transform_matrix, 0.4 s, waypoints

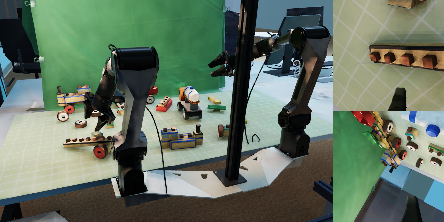R 344 -153 240, 51 73 -46, -83 25 -50, 51. L 218 378 121, 31 34 -89, -76 -47 -45, 57. Camera -689 424 499, 88 -31 -36, -33 -94 0
right matrix: 0.249 -0.825 0.507 0.344 -0.638 0.254 0.727 -0.153 -0.729 -0.504 -0.463 0.240; gripper: 0.051
left matrix: 0.564 -0.764 0.313 0.218 -0.818 -0.465 0.337 0.378 -0.112 -0.447 -0.888 0.121; gripper: 0.057

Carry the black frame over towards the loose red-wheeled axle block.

right matrix: 0.249 -0.824 0.508 0.344 -0.638 0.255 0.726 -0.152 -0.729 -0.505 -0.463 0.240; gripper: 0.052
left matrix: 0.877 -0.398 0.271 0.219 -0.470 -0.827 0.307 0.379 0.102 -0.397 -0.912 0.116; gripper: 0.058
